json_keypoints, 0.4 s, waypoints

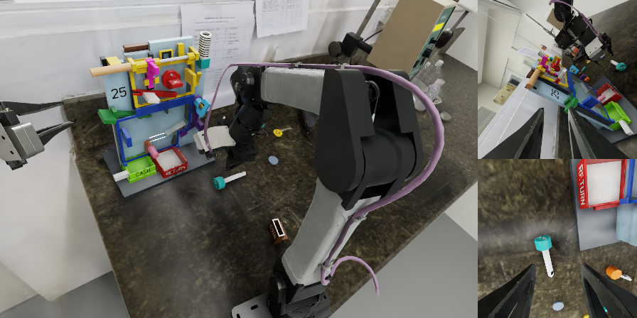R 341 -238 99, 14 18 -97, 99 4 15, 52. L 367 71 267, 32 -95 -2, -53 -16 -83, 28. Camera -34 6 597, 54 -41 -74, -41 -89 20
{"right": {"points": [323.5, -259.8, 216.0, 304.9, -239.7, 93.7, 376.4, -236.9, 104.7]}, "left": {"points": [327.9, 184.1, 269.3, 354.0, 66.7, 246.7, 379.5, 74.5, 286.8]}}

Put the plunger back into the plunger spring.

{"right": {"points": [324.8, -251.1, 190.7, 288.8, -241.7, 70.9, 361.1, -230.9, 72.3]}, "left": {"points": [327.6, 184.0, 269.1, 353.7, 66.6, 246.6, 379.1, 74.4, 286.5]}}
